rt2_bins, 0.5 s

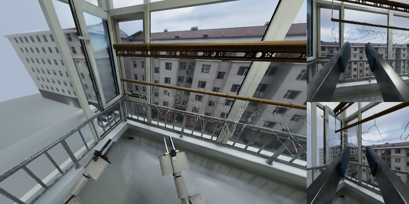R 495 -97 -6, 89 20 41, 21 -98 0, 30. L 491 275 -33, 78 -48 41, -52 -85 1, 29. Base. Camera 49 -1 508, 88 0 -47, 0 -100 0

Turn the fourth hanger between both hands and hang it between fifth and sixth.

0 159 134 173 129 131 135 213 128 128 128 128 128 128 178 128 128 128
